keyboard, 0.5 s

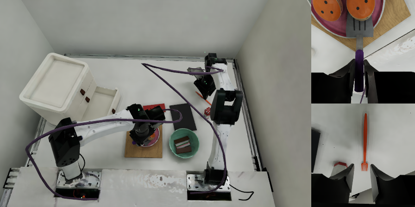R 306 898 535, -1 100 3, 78 -1 63, 31. L -66 845 247, 3 100 3, 71 0 -70, 16. Camera 963, 2 88 47, 100 -2 0

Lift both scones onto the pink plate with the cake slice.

L> a2 s2 k1 j1 x16
